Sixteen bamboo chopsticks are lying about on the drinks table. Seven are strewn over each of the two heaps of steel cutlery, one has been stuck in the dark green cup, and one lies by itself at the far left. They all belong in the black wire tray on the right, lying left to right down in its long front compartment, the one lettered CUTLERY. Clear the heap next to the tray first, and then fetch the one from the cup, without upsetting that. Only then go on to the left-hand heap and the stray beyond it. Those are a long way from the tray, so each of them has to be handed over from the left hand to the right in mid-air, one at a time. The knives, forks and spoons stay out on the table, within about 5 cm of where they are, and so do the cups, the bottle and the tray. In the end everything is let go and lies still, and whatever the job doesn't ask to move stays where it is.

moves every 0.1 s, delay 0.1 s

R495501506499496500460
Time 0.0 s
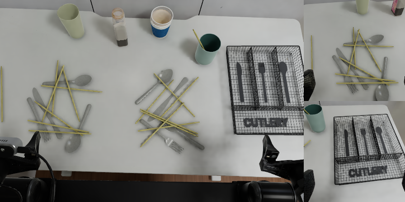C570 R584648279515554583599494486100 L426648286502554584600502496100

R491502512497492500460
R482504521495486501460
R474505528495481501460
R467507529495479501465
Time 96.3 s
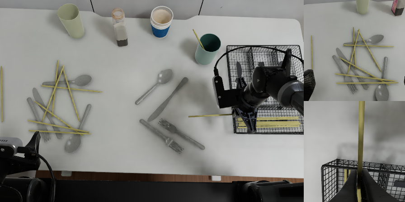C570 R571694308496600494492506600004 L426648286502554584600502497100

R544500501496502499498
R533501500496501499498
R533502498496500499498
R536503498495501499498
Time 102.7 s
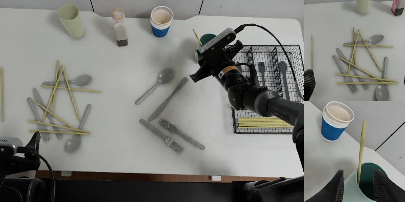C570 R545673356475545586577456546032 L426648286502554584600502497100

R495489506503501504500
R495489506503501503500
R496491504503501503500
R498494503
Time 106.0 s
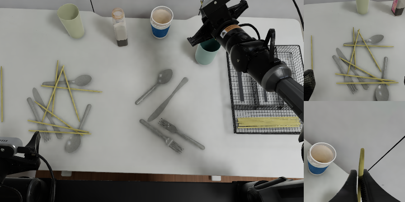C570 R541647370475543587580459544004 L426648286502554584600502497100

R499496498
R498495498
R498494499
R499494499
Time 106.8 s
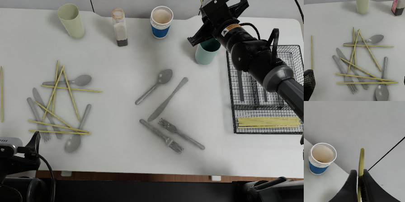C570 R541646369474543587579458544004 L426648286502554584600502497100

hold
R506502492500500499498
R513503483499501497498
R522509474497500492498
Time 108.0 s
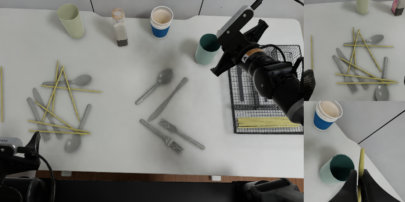C570 R555652349482558580563444554004 L426648286502554584600502497100

R526527472490497484498
R527528470489496484498
R524526474490497486498
R524527473489496485498
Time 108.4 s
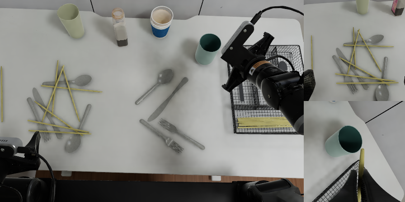C570 R562658340488567573551441562004 L426648286502554584600502497100

R525529472488496484498
R522525476489497486498
R523527475488496485498
R525530473486496484498
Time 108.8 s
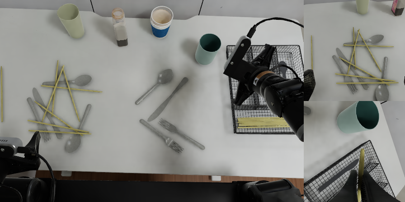C570 R567665333495576565540442571004 L426648286502554584600502497100

R521525477489497487498
R522526475487496487498
R524528473485495485498
R527532470482494483498
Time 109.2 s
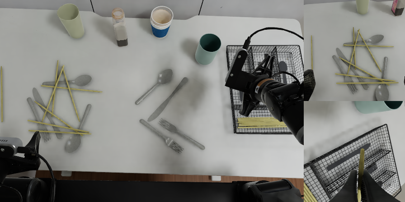C570 R572671326503583556529446579004 L426648286502554584600502497100

R528534469480494483498
R527535469478494483498
R525535469477493484498
R524534470476493484498
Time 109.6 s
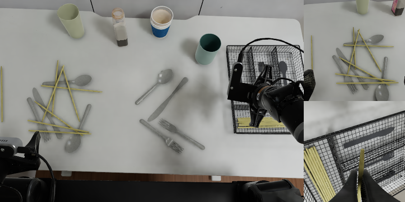C570 R579679318513591540515458590004 L426648286502554584600502497100

R523533471476493485498
R522533473476493486498
R521533474475493487498
R519538476478496490498
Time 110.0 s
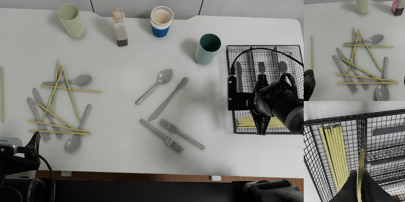C570 R584688311523595520503479598004 L426648286502554584600502497100

R518541479481498492498
R515535483486500494498
R511538487491500496498 L500501503498498498460
R507543491495501498498 L500503506495496495460
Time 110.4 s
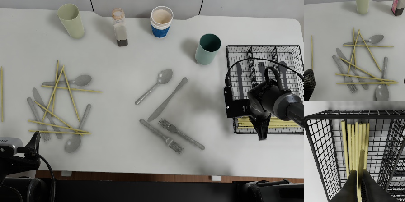C570 R588699306529596504498496600004 L426648286502554584600502497093

R506537492497501499498 L500503506495496495460
R505523492 L501504511493493491460
R505511491497501499498 L501505515491491488464
R506507490496501498498 L501508519489488486481
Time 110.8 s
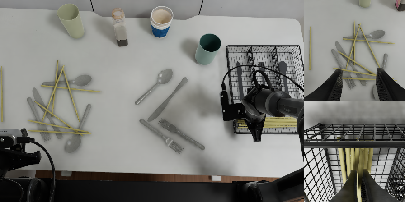C570 R588708307528596504498496600004 L425651288500561580600497503030

R506506489496501498498 L501509520488486485494
R506506490496501498498 L501511520488486485500
R505506490496500498498 L501512520488485485500
R504504491497500499514 L500513520489484486500
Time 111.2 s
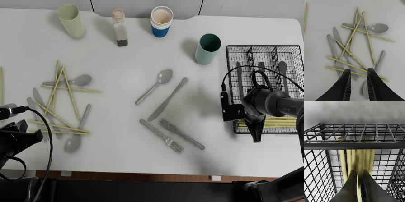C570 R588709306529596503499497600004 L425655293498573569597484520018

R503502494498500499512 L499514519489484487500
R502488496499500500507 L498516518488483488500
R501476499 L497517518488484489500
R500463499 L497518516489484490500
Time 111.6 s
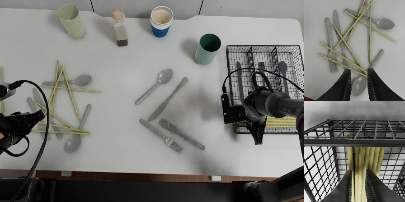C570 R589708304530595501498499600014 L425661298498583556588475540018

R499456501 L498517515490484491500
R498460502 L499514512493487492500
R497474502 L498516512492486492500
R497487502 L498520512490485492500
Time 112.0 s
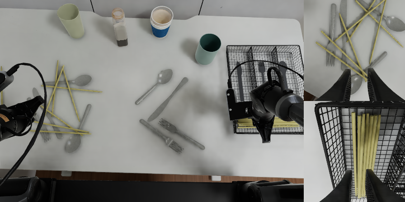C570 R590697304530595500499500600014 L425667301498589545578474557018

R497493503 L498524512489482491500
R497494504 L497525511489480491500
R497495504 L497526510489480492500
R497495504 L497527509488480493500
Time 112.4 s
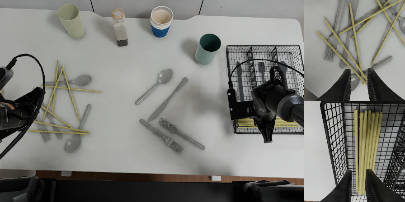C570 R590695303531595500499501600014 L424676304498595531563477574018

R497496504 L497529507488480493500
R498497503 L497530506488479493500
R499498501 L497528504489480494500
L498525503491483496500
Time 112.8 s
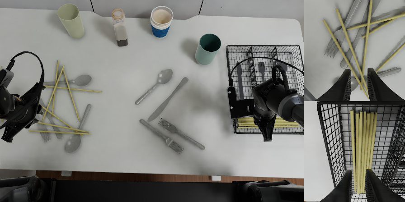C570 R590694304530596501499499600014 L423686305499599515544487589018

L498521502492486497500
L499513502495491498500
L499510501496492498500
L500510500496493498500
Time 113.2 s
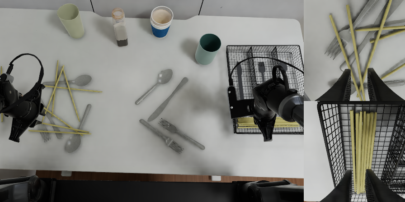C570 R590694304530596501499499600014 L422692305500600506531494595018

L500510500496492498500
L500510500496493499500
L500510500497493499500
L499510500497493499500
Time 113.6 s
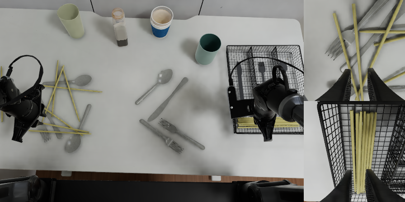C570 R590694304530596501499499600014 L422695304501600502524498597018

L499509500497494499500
L500506499497496499500
L501503500499498499500
hold
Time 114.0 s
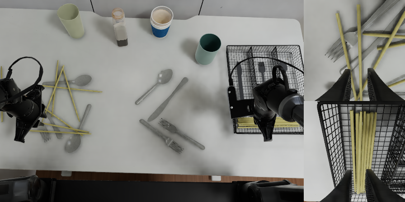C570 R590694304530596501499499600014 L422698304501600499520500598018

hold
hold
hold
L501516500499498501500
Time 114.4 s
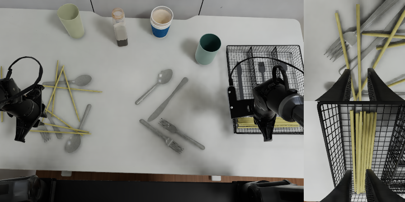C570 R590694304530596501499499600014 L422698304502600500520500598018

L502530501500498502500
L501540500
L501542499
L501528499
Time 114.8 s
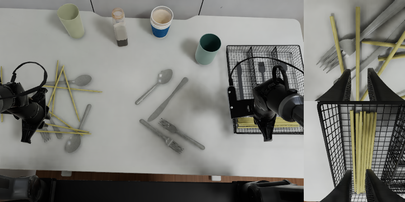C570 R590694304530596501499499600014 L422707305500600500516500599018

L502513499
L502504498
L502502496
L503502495
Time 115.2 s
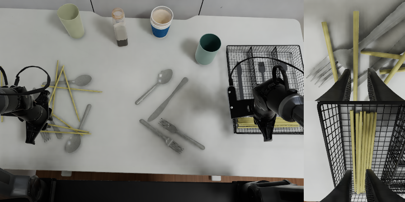C570 R590694304530596501499499600014 L421712306500600501515499599018

L503502495
L502501496
L501501498
L500500499499501500483
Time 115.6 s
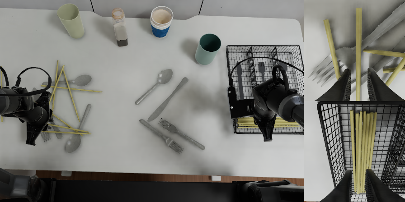C570 R590694304530596501499499600014 L422712305500600500517500599018

L500500499499500500483
hold
hold
hold
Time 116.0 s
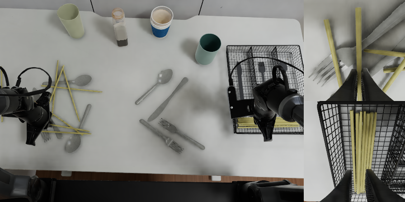C570 R590694304530596501499499600014 L422712305500600500517500599004

hold
R489499501499503501514 L500488501
R479497501499506502514 L500476501
R472496501498511505507 L508465503502504499498
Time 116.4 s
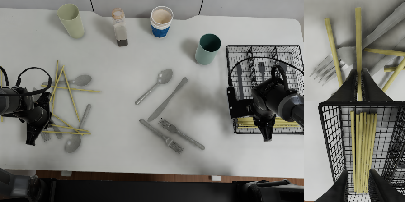C570 R588694304529596501499500600024 L422711304500600499517501599004

R470497501497515508500 L515460506505509497497
R476499500496514507500 L515466505505509496498
R473499499495516508500 L524473507506514494498
R470498499494518509500 L533478510508517492498
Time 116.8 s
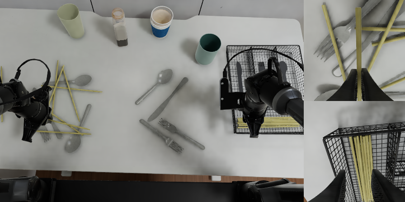C570 R579692305522597495513502599028 L426701306503600503525497597004

R466497500494521511500 L540481512510521490497
R463497500494522511500 L543484513510521490498
R463497500494522511500 L545486514511522489497
R463497499494522511500 L545488515511521489498
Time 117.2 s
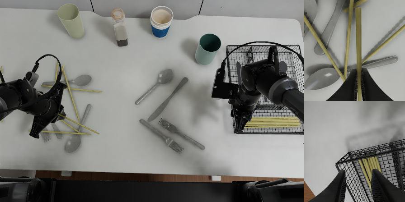C570 R569690306508599487534509594028 L439697308515599508545486588004

R463497500494522511500 L545488516512521489498
R463497500493522512500 L545489517512521490498
R463496501493522512500 L544490518512521490498
R463496501493522512500 L544491517512521490498
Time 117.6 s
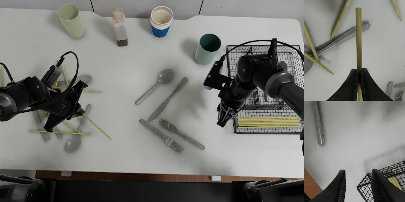C570 R557688306492598482553519582028 L454694311530595511563472573004

R463496501494522511500 L544492517512521489498
R462496501494522511500 L544492517512521489498
R462496502494522511500 L544491517512521489498
R462497504494523511500 L544491516512521490498
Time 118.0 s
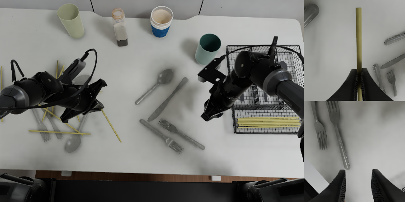C570 R546686306475595480568532566028 L469692314544589512574456552004

R462497506495523511500 L545491515511521490498
R462497506495523511500 L545491514511522489498
R463498505495523511500 L546490512510522489498
R464499503494523511500 L547490511510523488498
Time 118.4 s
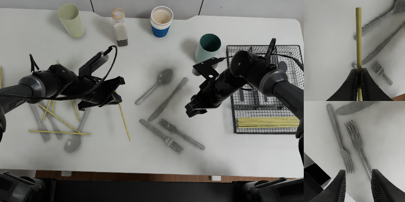C570 R534684307459590484577544546028 L483691319556582510578444528004

R466499502494521511500 L547490510508520489498
R469498503495520510500 L546489510507517491498
R475499503496516508500 L539490508506513493498
R474498503496517508500 L524492505504508495498
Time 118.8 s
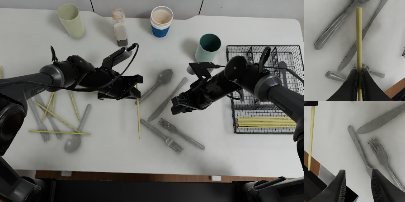C570 R523683308445583490579555527028 L498690322565576504576435506004

R474498503496518508500 L511494502502504496498
R479498503496515506500 L505494501
R482498504497512505500 L503494501
R484498503498509503500 L503494501
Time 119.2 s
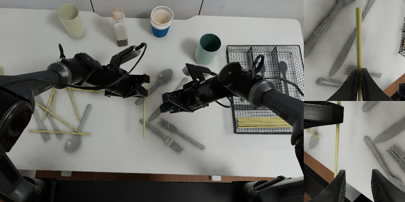C570 R515682308437578496577563511028 L501690323567574502574433501004

R485499502499508503500 L503494501
R487500502499507502500 L502495502
R490501502499506502500 L501496501
R491501502499506501500 L500498501
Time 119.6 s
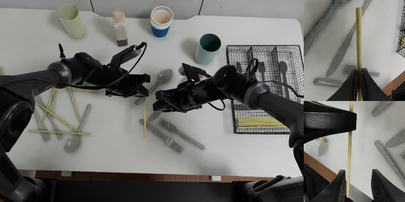C570 R510680309434575500575565506028 L502689323568573501573432501004

R492501502499505501500
R492502501499505501500
R494502501499504501500
R496503501499504500500
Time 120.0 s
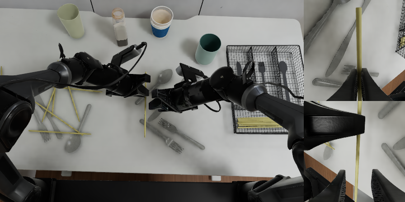C570 R507680309433574502574567503028 L502689323568573501573432500004

R499504501
R500504501
R501504501
R501504500
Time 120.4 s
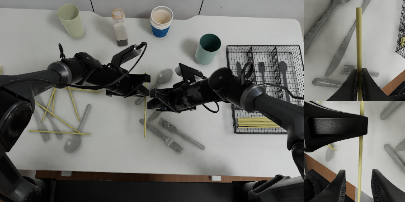C570 R506680310433574503574567501028 L502689323568573501573432500004

R501504500
R500503500
hold
hold
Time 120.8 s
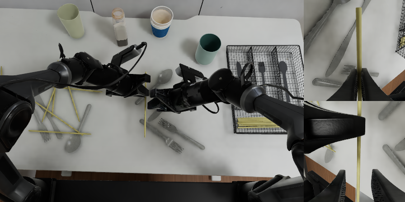C570 R506680310433574504574567500028 L502689323568573501573432500004

R493509500
R487516501
R481521501
R479522502
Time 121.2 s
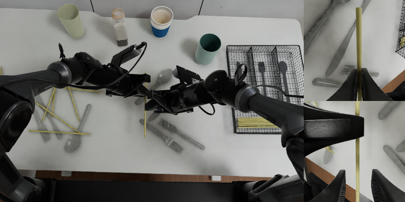C570 R504684309433575503575567499028 L502689323568573501573432500004

R485514503
R491505504
R495498505
R497496505
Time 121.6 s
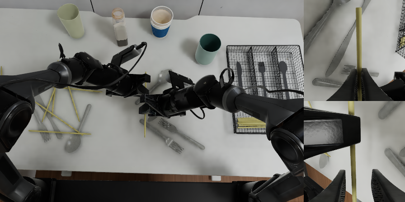C570 R500689309434575503575566498028 L502689323568573501573432500004

R497497504
R497497504
R498498503501498501472
R499498501500499500472
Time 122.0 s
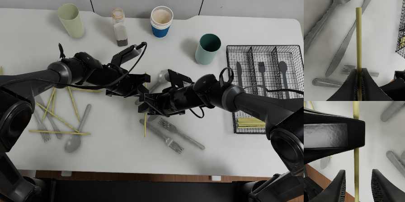C570 R499689310434575504575567499021 L502689323568573501573432500004

R500499500500499500487
hold
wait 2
L500499500500500500519
L500499500500500500519
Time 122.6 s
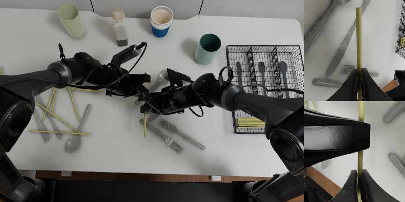C570 R499688310433574504574567500003 L502689323568573502573432500006

R513501499 L488491499499499501513
R526502499 L477483497
R538503499502493498498 L470487494496493503500
R543501498505487496498 L469496491494489505500
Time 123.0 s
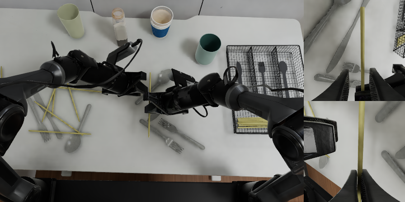C570 R504689310433575503575567499003 L499684323569573503573431502022

R538500497506486496498 L474503490493488506500
R539500495507483495498 L475506491493486507500
R541501495507481494498 L473508493493483508500
R532500496506484495498 L477507497495486507500
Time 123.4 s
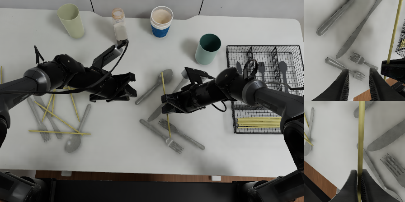C570 R517690310437578496577563513003 L490683319564576505575436516022

R533500497507483495498 L477508497495485507495
R536498500508482495498 L475509496494483508495
R530497501508485497498 L478508497495486507500
R533498501508484496498 L477509496494485507500
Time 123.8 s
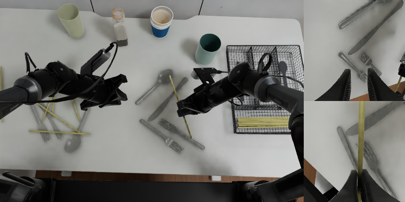C570 R528691308444582489577557530003 L484685316558581509575442533018

R536499501508482495498 L475509495494484508500
R530498502507485496498 L478508497496486507500
R533499501508484495498 L476508497495484507500
R537499501508482495498 L474509496495483508500
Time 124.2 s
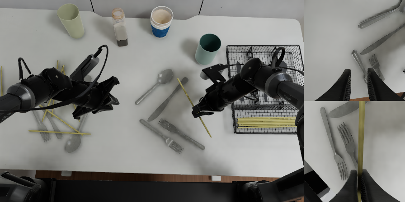C570 R539692308451586485573550546003 L477686313551585511572450548018

R531498501507485496498 L478508497495486507500
R533499501507484495498 L477508496495485507500
R536499501508482495498 L475508496495484508500
R531498501507485496498 L478507497496486507500
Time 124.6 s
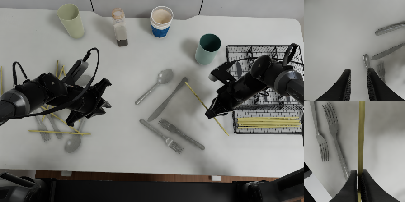C570 R550692307458589482566544561003 L471688311544589512567459562018

R534499501507483495498 L477508496495485507500
R537499501508482495498 L475508496495483507500
R530499502507485496498 L479507497496486506500
R534499502507484495498 L477507497495485507500
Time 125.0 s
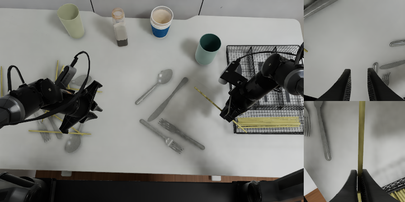C570 R562693307466592481556536574003 L464690308536593512558468575018

R537499502508482494498 L475507496495484508500
R531499502507485496498 L479506497496486507500
R534499501507483495498 L477507494495485507500
R538499502508482494498 L475508492494484507500
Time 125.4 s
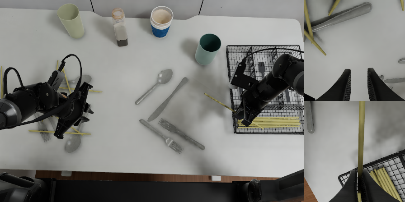C570 R572694307475595481544529585003 L458692306527596511547477585018

R531499503507485495498 L479507493494486506500
R534500504508484494498 L478507493494486506500
R538500505509482494498 L476507491493484507500
R533500505509485495498 L480507492494487506500
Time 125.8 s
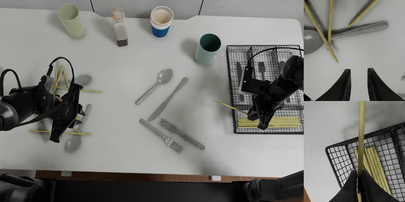C570 R583694306483597482530523592003 L451693305520598510534484593018

R535500504508484494498 L478507491493486507500
R535500504508483494498 L478507491493486507500
R532501503507485495498 L479507491494487506500
R528500502506488496498 L480507491495490505500
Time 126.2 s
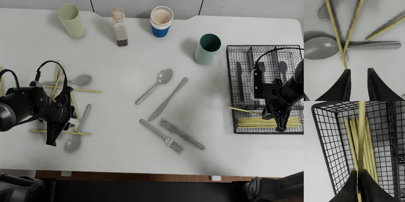C570 R594695307491599486515515598003 L445695302512599506519492598018

R524500502505491497498 L482507492496492504500
R520500502504493497498 L484506493496494504500
R517500502504494498498 L487505494497495503500
R515500503504495498498 L489504495497496503500
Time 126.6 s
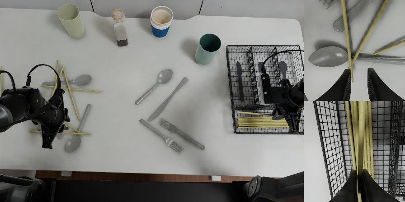C570 R601695306495599489506512599003 L440696300509600503511496599018

R513500503503495498498 L490504495497497503500
R512500503503496498498 L490504495498497503500
R511500503503496499498 L491505495498497503500
R512500503503496499498 L491505495498497502500
